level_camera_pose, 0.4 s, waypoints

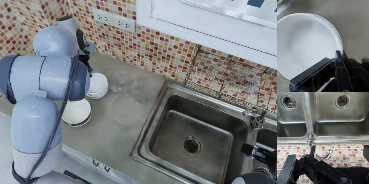R 366 583 142, 18 90 40, -91 0 42, 88. L -278 882 661, 12 98 -18, -56 22 80, 5. Camera 962, 0 85 53, 100 0 0
R591646286518590540409500542088 L431720415512598482444522580005

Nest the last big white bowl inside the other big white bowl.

L430721414512598482444522580004
